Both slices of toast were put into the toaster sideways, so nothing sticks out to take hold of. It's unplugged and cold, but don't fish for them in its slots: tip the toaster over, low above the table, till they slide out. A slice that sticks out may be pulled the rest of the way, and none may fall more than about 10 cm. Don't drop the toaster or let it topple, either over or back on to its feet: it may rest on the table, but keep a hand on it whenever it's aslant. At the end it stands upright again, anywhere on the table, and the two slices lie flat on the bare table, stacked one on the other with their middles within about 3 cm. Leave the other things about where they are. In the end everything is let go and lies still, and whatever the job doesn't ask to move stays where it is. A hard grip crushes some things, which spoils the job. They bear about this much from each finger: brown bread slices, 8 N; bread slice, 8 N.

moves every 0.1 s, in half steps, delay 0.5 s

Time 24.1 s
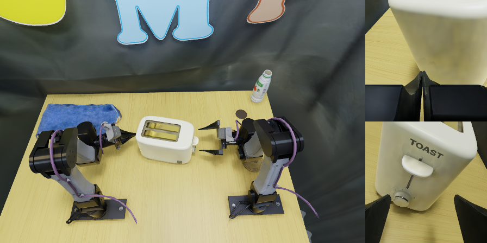C558 R516707354400501497496463593086 L449710363592508538535522409000

R491504491498494500500 L528484481506518499500
R489502491498492500500 L533482473506522497500
R487500489500490500500 L535480467507526495500
R486496499506492501500 L536476461509528493500
R483490508510492503500 L536472455511530493500
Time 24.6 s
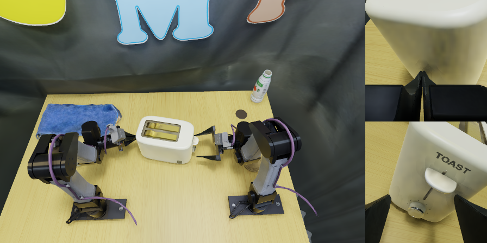C558 R513708348401501490490462592086 L453711361593511534531524408000

R476488516510488503500 L534472443511530493500
R472488521506484503500 L533468433513530493500
R466490521504480502500 L531468429513528493500
R463494512502476502500 L531468431513530491500
R466498495496476502500 L532472441511530491500
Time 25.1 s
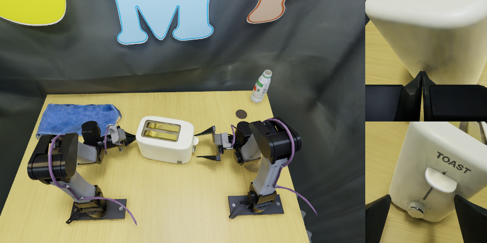C558 R513708348401501490490461591086 L453711361593511534531525408000

R468502479492474499500 L533474449509528493500
R470504473490476499500 L535476451505530490500
R472504475490480499500 L535478449503530490500
R471504483492484499500 L539478446501534490500
R473504491494490497500 L540480442499536488500
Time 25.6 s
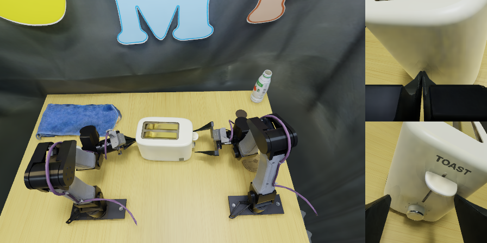C558 R511708354401501489489460591086 L452711357591512538534529410000

R473504491494490497500 L542478444499536488500
R471500493498490500500 L544478438497540488500
R471500493498492500500 L547478434495544485500
R471502493496492500500 L549476434497544486500
R469500487496488500500 L551476431498548484500
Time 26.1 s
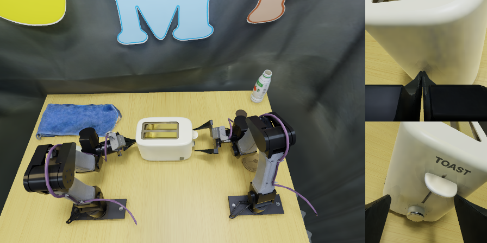C558 R511708355401501488489461591086 L451710356591512540535530411000

R465500485496486500500 L553476427498550484500
R464500480498484500500 L556474421498554482500
R464500478498484500500 L556474423498552482500
R464500478498482500500 L556474425498552484500
R464500474496480500500 L553474427496550483500
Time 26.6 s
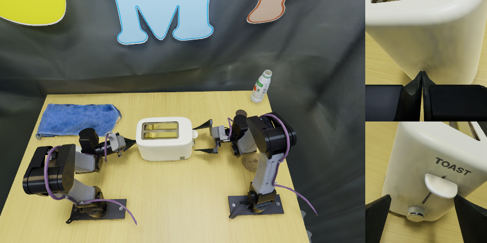C558 R510708356401501489489460591086 L451710355591513540534530411000

R464498472496480500500 L553472429500550484500
R467498471496480500500 L553474429498550484500
R467500469496478500500 L551474431498548484500
R467498467496478500500 L551474433499548486500
R467498465496476502500 L549474434499546486500
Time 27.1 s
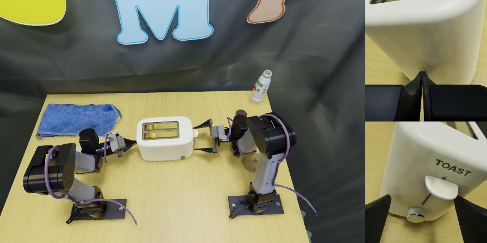C558 R510708357400501491491460591086 L452710355592512538533530411000

R467498463496476502500 L548472436501546486500
R468500461494476499500 L548474436499546486500
R468498461494474499500 L548474438501544486500
R468496461496474500500 L548474438501544486500
R468498461496474502500 L548474436499544486500
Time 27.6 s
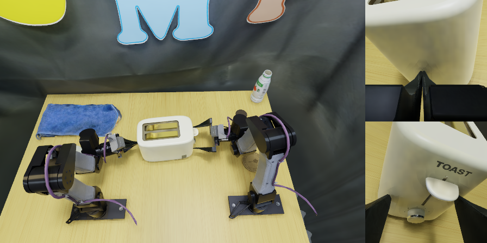C558 R510708358400502493493459591087 L452710354592512537532528410000

R468496461496474502500 L548474438499546486500
R468500459494474501500 L548474438499544486500
R468500459494476499500 L546474438499544486500
R468500459494476499500 L548474438499546486500
R468498461496476500500 L548474438499546488500
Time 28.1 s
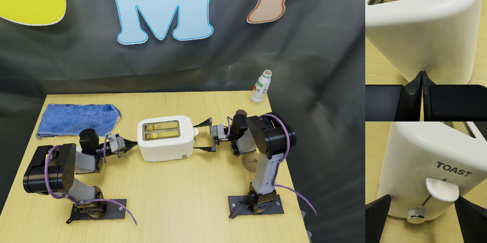C558 R510708358400502493493459591087 L453710353593511536532528409000

R468498461496476500500 L548474438501546488500
R468498461496476500500 L548472440503544486500
R468498461496476502500 L548474438501544486500
R468498461496474502500 L548474438499544486500
R468500459494474499500 L546474438499544486500
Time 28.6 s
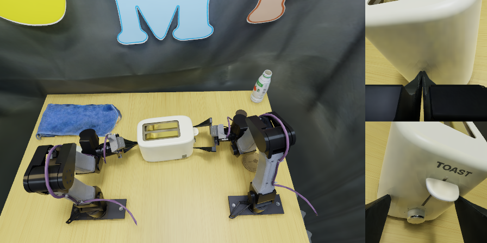C558 R510708358400501493493459591087 L453710353593511536532528409000

R468498459494476499500 L546474438499544486500
R468496461496476500500 L548474438499544486500
R468498459494476501500 L548474438499544486500
R468498461496476502500 L548474438499544486500
R464486458500474502500 L550462437505548486500
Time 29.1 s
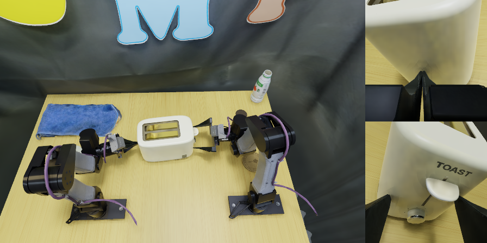C558 R510708358400501493493459591087 L453710353593512536532528409000

R462472458506472503500 L553448435510552485500
R461456462512472505500 L552434437515554485500
R461442464520472506500 L552422439521556486500
R463430472516472506500 L553408449521556486500
R464418480518472506500 L556396461524556484500
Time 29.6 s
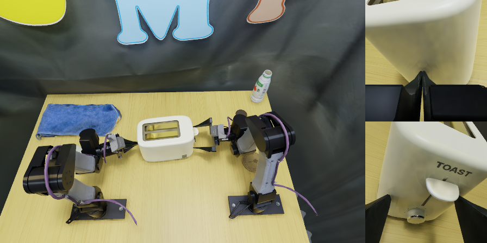C558 R510708358400501493493459591087 L453710353593511536532528409000

R466420503503476506500 L558392482512556481500
R466424517489478505500 L561394492496558478500
R466438517472480501500 L563406488480556476500
R465458511456482498500 L565424476468556477500
R464468501452484497500 L562434466462554476500
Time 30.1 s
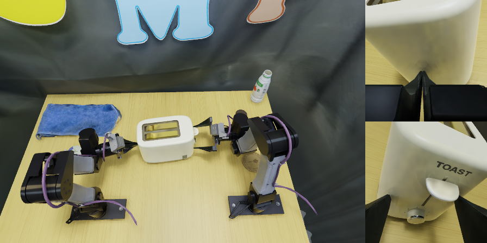C558 R510707357400502492492462592087 L453709352593513535532525408000

R462470500450486497500 L560432464464554478500
R460468498450486497500 L560432464462552478500
R458468500450488497500 L558430465466550479500
R456470500450488497500 L557432467466548479500
R454474498450488497500 L557436467462546480500
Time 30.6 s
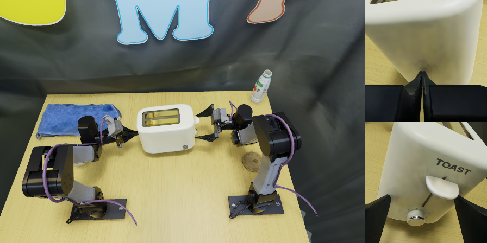C558 R511697365400498493493474596087 L454701361594509534533511406000

R452480497448488497500 L555438469462544480500
R452480497450490499500 L555440471464542480500
R450482499450490499500 L555444473464542480500
R448486499448490499500 L554446477464540480500
R448486501448490499500 L554450479464538480500
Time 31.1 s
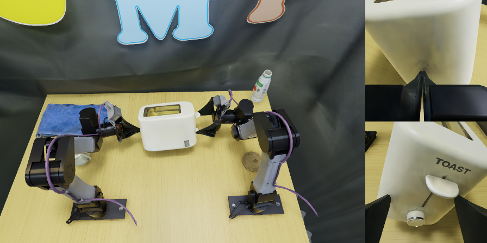C558 R512695369400498495495507600087 L455700364595509530531477408000

R446488501446490499500 L554452481462538482500
R444492501444492501500 L554454485460536482500
R443494503446492501500 L555454491463534484500
R441496502444492501500 L555456493461534484500
R440494502444490501500 L555456495463532484500
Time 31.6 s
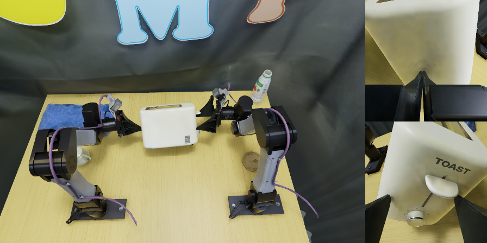C558 R513696372400498497497538593087 L456700366596510526527447419000

R438492502444490501500 L555456497463530484500
R436492500444490501500 L554458499461530484500
R436488500442490500500 L554456501461528486500
R434486500442490500500 L556458503459526488500
R432484501442488500500 L556458505461524490500
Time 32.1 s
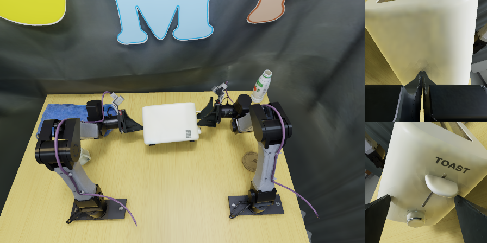C558 R514699376400498500498564577087 L457703369597510522522424439000

R432480501442488500500 L557458510461522490500
R430476501442488500500 L557458512461522492500
R428474499442488500500 L559460512459520492500
R428472499444488501500 L559462514462518494500
R428472501444488499500 L561464514460518494500
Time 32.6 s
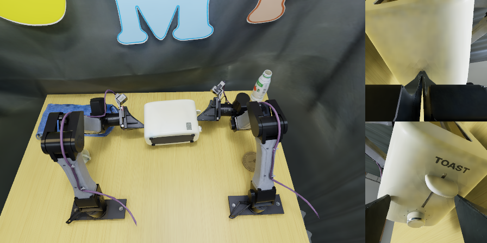C558 R515702380400498502500587550088 L457704372598509517514406469000

R426470501442486498500 L563466516458516496500
R425466503446486499500 L565468516456516498500
R425464503446486499500 L567468515454516500500
R426464501448486499500 L569470515456516500500
R426466497466488501500 L568474507474516501500
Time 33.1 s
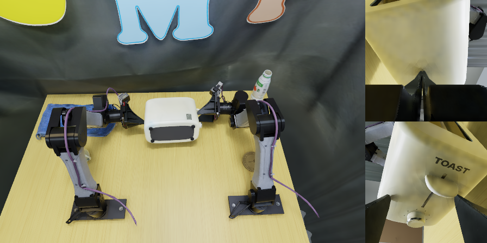C558 R515702384400499503500598522088 L457702376599507514508400497000

R424468499466488501500 L570478503474516501500
R424468501464488499500 L572480503472516501500
R424468501468488499500 L572482503476516502500
R424468501466488499500 L574482503472516501500
R423470503464488499500 L576482503468516503500
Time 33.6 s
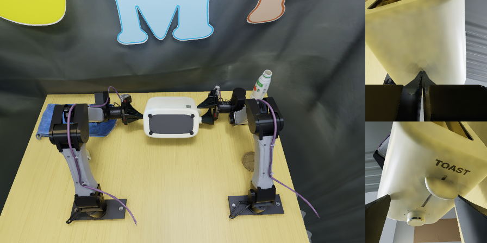C558 R515702387400501501501599483088 L457700382599507512503405531000

R424470501468488499500 L576484499472518503500
R424470497480488498500 L577486495484518502500
R424470495492488499500 L575486491498518504500
R423470490500490500500 L576486487504518504500
R423470490504490500500 L576484485504518504500
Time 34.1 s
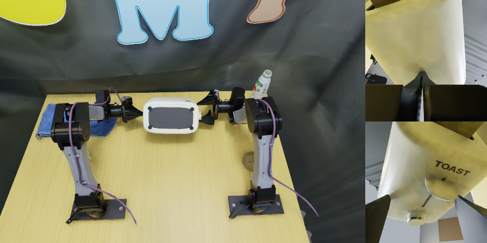C558 R515702388400502500501593464088 L457699384599507512500412547000

R423470490504490500500 L576486485506518505500
R423470490504490500500 L576486485506518505500
R423470490504490500500 L576486485506518505500
R423470490504490500500 L576486485506518505500
R426464479504490500500 L573478475506518505500
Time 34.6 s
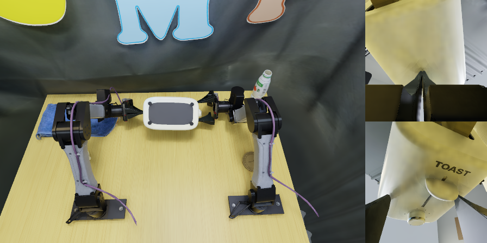C558 R515702390400502499502586450088 L457699386599507511499420560000

R429456469504490500500 L572472463506518505500
R430450459504492500500 L569464452506518505500
R433442449504492500500 L568454442508518505500
R435428445506492501500 L564440436512516503500
R437418442508492501500 L561432434516516504500
R436424454524494502500 L560438442526518503500
R435434464538494504500 L559450451540520502500
R434448474550494503500 L556464457550520503500
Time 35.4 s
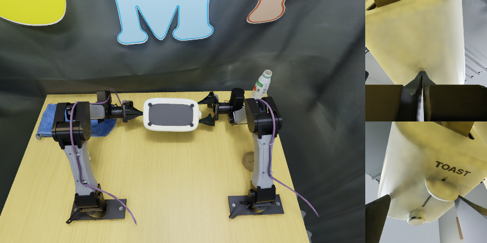C558 R515703388400502499502586449088 L457700385599508511499422562000

R434454476554496503500 L556470459556520501500
R436454478560496504500 L556470459560520502500
R436454478562496506500 L556470457560520502500
R436456478562498506500 L554472457560522504500
R436458480560498506500 L554474457558522504500
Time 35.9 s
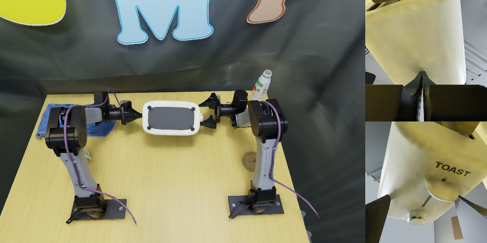C558 R516697381400501499502589455088 L458695378599509512501417555000

R436460480560498504500 L554476459564520502500
R438456480562498504500 L552472461568520503500
R438452478564498506500 L552470457560520504500
R438454480564500506500 L552472459560520504500
R438458478562500506500 L550472459564520504500
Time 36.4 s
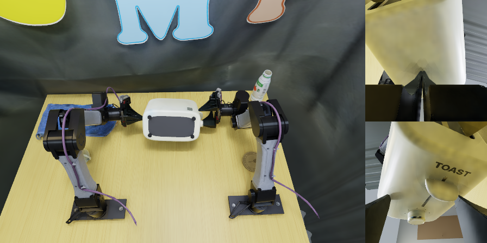C558 R516698379400500499500599485088 L458695375599508512504404528000

R440458478562498506500 L550474461564518504500
R440454480564498506500 L548470460566518502500
R440454478564498506500 L548466460564518502500
R442452474562498506500 L548464460560518504500
R442452474562498506500 L546460462562518504500
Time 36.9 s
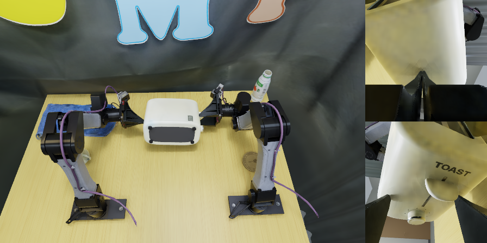C558 R516698376400500499499598518088 L459696372599506512507400494000

R442452474564498506500 L546458462564518504500
R444454474564498506500 L544458462564516502500
R444454474566496506500 L544458462566516502500
R446456473564496506500 L544458462560518504500
R446458473564496506500 L544458462560518504500
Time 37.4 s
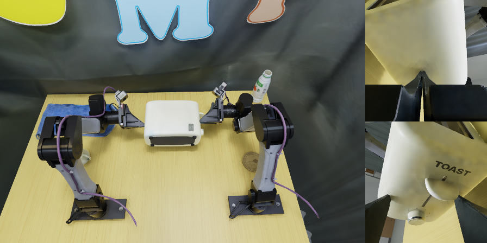C558 R517697373400499499499587549088 L459696368599505513510408461000

R448460473564496506500 L544460464566518502500
R448462473564494506500 L542462462568518503500
R449466471562494506500 L542462460562520502500
R449470469562494506500 L540464460564520502500
R451472471564492506500 L540466462566520502500
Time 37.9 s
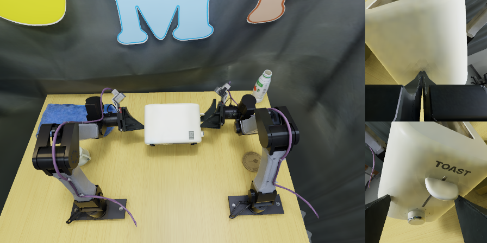C558 R517694370400499498498568573088 L459694365599505513512424436000

R451476471566492506500 L540468462566520502500
R453478471566490506500 L540470462566522502500
R453482467566490506500 L540472460568522503500
R453482467568488507500 L540476458568524503500
R455484464568488507500 L538478456568524503500
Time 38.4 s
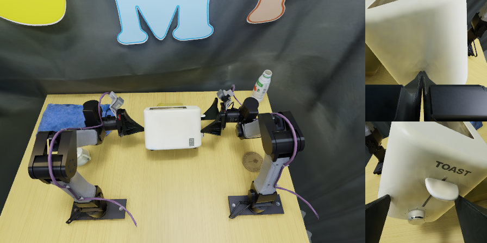C558 R517693366400499497497537593088 L460694361599504514515452413000

R456486462568486507500 L539478454570524503500
R456490454570484507500 L539480448570526503500
R459494450570482507500 L538482443570528503500
R460500436570482505500 L539488433570528501500
R461502428572480505500 L537494425570530501500
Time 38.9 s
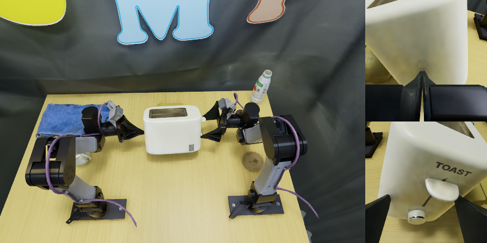C558 R517695363400499496496506600088 L460696358599504516516482403000

R460506432560478504500 L535504429552530501500
R461514442550476505500 L534510437538530502500
R462518454532478503500 L535510451524528498500
R464528460514478501500 L534516455512528497500
R467530465498480498500 L532518459498526498500
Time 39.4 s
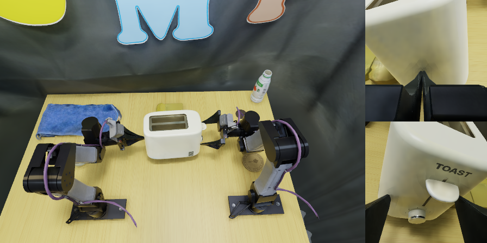C558 R517700357400500497497475597088 L460700353598504518517516403000

R471524465494482497500 L530510463496524498500
R475510469498484500500 L527498468500522498500
R478514474492488499500 L524498476500518498500
R484512482490492499500 L517492490504512498500
R489510491490496499500 L512490501506506499500
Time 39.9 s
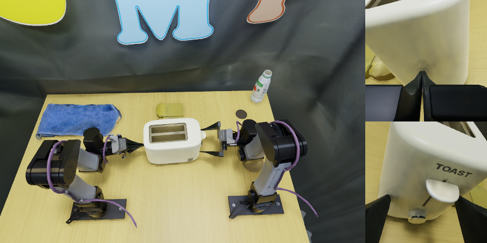C558 R517707352400501498498462592088 L460708349598506521518527406000

R496510500492502499500 L501490512508498501500
R503508508494506499500 L492490523510492503500
R503508508492506497500 L494490524510492503500
R511510515492510497500 L483490529510488503500
R518504524498512500500 L475490534510484503500
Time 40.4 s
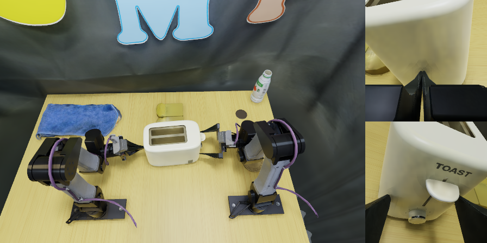C558 R517708352400502497497461592088 L459710348597507521519524405000

R521498530502514500500 L470490535510484503500
R523502528496514500500 L471490533510484503500
R522506524492514499500 L473490532510486503500
R522506524492514499500 L475490530510486503500
R522506524492514499500 L475490530510486503500
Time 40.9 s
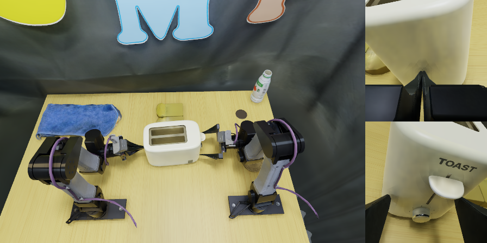C558 R517709351400502497497464593087 L459710348597507522520524405000

R522506524494514499500 L475490530510486503500
R516506520494512499500 L479492526508488503500
R513506515492508499500 L484492523506492503500
R509506513492508499500 L488492519506492503500
R509506515494508499500 L488492519508494503500
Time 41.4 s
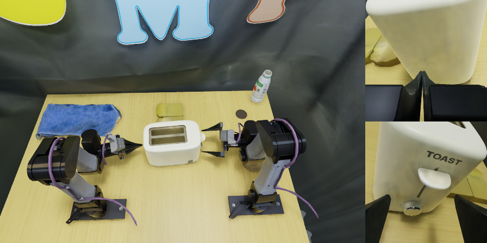C558 R520709354400502503502461592087 L455710351596507528526525407000

R509504515496508500500 L488490521508494503500
R509504515496508500500 L488490521508494503500
R507504513496506500500 L490490519508494503500
R503504508 L494490516508496503500
R501502506 L497494510
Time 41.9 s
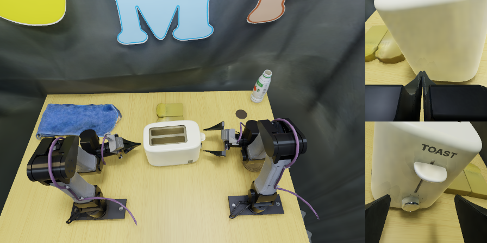C558 R521709355400502505504462593087 L454710352595507531528525407000

R501500506 L497496506
R502500504
R500498504
hold
hold
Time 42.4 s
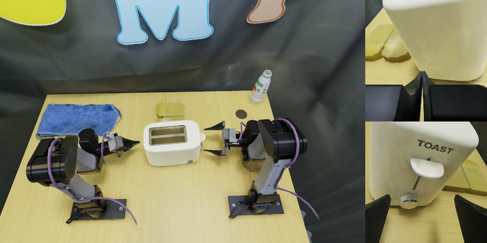C558 R522709356400502507506464593087 L453709354594507533530528409000

hold
hold
hold
R510506521496504498460 L489500507501488508500
R522514544492506495460 L478500516500478518500
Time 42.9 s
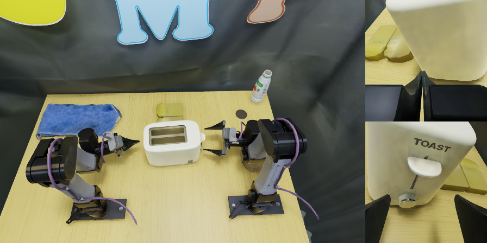C558 R522709357400502508506464593087 L452709355594507534530529409000

R529508571497510492460 L467498531505472531500
R528498585507512491460 L459498546510472539500
R518484564523508492460 L468496543515482532500
R510488567517506488480 L473494554509490531500
R503498571504508484500 L476496558497494532500
R503492577510508483500 L480492558499498528500
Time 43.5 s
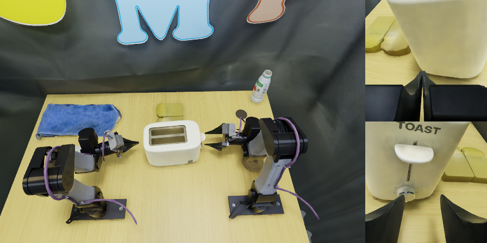C558 R524713361401506510509478597044 L451710354591514538535522409000

R491498575508506481500 L489496571498502524500
R481512571498504478500 L501506576486508519500
R475512568496502478500 L504508579484510517500
R472512566500500476500 L512512584487510513500
R468514559498500476500 L518520580487512509500
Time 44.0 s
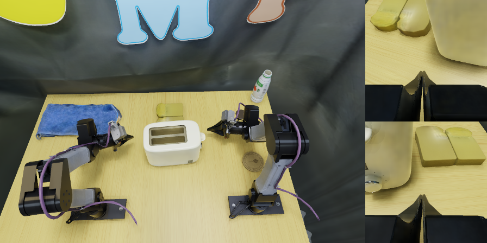C558 R528714375402514516514484598000 L445709362582533546540526412000

R465516555498500478500 L525528577485512507500
R463518551498500478500 L529536573483510504500
R461520548496500478500 L535540574486510503500
R461520546496500480500 L536544568484510502500
R457522546496500480500 L540552562482510502500
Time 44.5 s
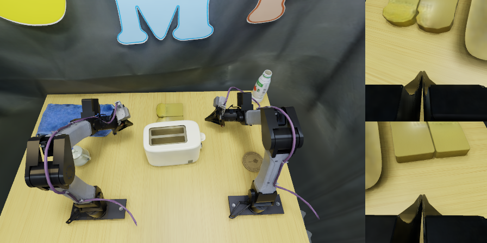C558 R525716388406530518516491598000 L443709378579546539534520408000

R458524542494500481500 L545554559484510502500
R458526538494500483500 L545556553486508503500
R467520527495500487500 L535546532488506503500
R470520521495500489500 L534542521488504503500
R470520519495500491500 L534536519488504503500
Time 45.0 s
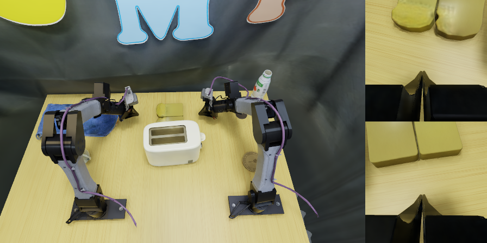C558 R518719398412544516515495599000 L448714394579553530528511405000

R468520519495500491500 L536538518488504503500
R471520513495500493500 L535540511486504503500
R475516510494500495500 L529538507486502501500
R477514508496500496500 L527534507488502501500
R477512508496498496500 L526532505490502501500
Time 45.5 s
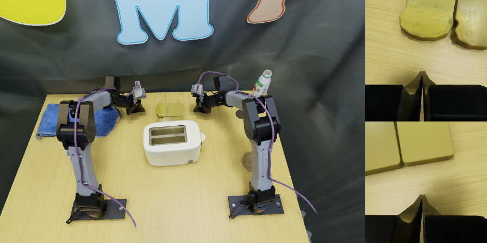C558 R512723405417554515516497599000 L453720404579557524524507403000

R477512506 L526532503490502501500
R477512506496498498500 L526534501488502501500
R480512502 L524534500488502499500
R482508500 L520532498490502499500
R484506496 L517528494490500499500
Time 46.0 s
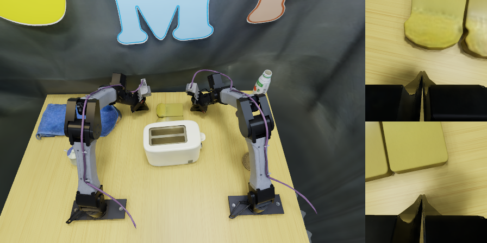C558 R509726408420559514517499599000 L457723408578559521523504403000

R486504497 L517526492490500499500
R484504494 L517524492492502497500
R484504494 L517524492492502497500
R484504494 L517524492492502497500
R488504495 L515520491492502497500
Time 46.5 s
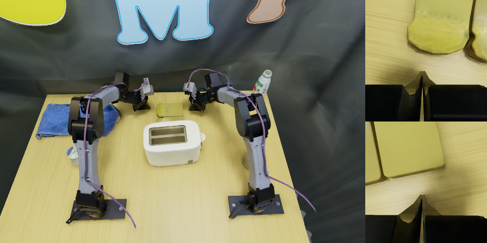C558 R507728410422561514518501598000 L458725410577561519522503403000

R492500497 L509512495
R496498498 L504502498
R496496500 L504496500
R496498498 L502496500
R496498498
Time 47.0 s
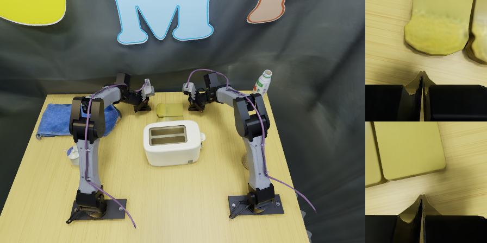C558 R506728410422562513518501598000 L459726409577561518523501403000

hold
hold
hold
hold
hold
